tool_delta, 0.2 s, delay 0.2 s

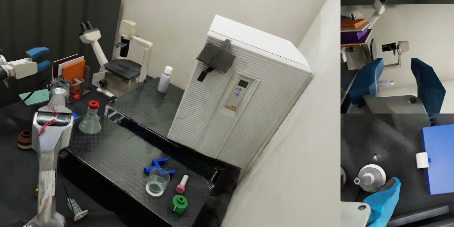R -315 731 822, -24 94 25, 72 0 69, 70. L -425 496 1033, 43 -16 89, -4 -99 -16, 51. Camera 786, 15 51 85, 96 -29 0

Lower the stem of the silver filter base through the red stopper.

R499499508500500499501 L500500500500500500501
